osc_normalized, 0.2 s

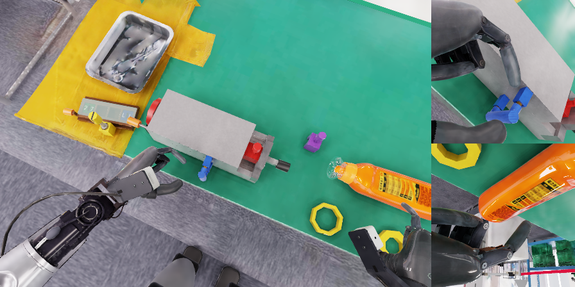R 378 -272 110, 55 28 -79, 82 -35 45, 98, tips 44 67 148, 60 164 151, 32 95 72, 10 104 72, -13 111 70. L 269 197 135, 32 -89 -32, -94 -34 -1, 35, tips 42 -126 107, 45 -134 150, 18 -97 70, -3 -104 71, -18 -108 68. Camera 203 77 759, 25 12 -96, 45 -89 0

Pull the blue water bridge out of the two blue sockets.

[0.000, 0.000, 0.000, 0.000, 0.000, 0.000, -1.00, 0.000, 0.000, 0.000, 0.000, 0.000, 0.000, 0.000, 0.000, 0.000, 0.000, 0.000, 0.000, 0.000, 0.000, 0.000, 0.026, -0.035, -0.221, 0.049, 0.018, -0.023, 0.29, 0.000, 0.000, 0.000, 0.000, 0.000, 0.000, 0.000, 0.000, 0.000, 0.000, 0.000, 0.000, 0.000, 0.000, 0.000]
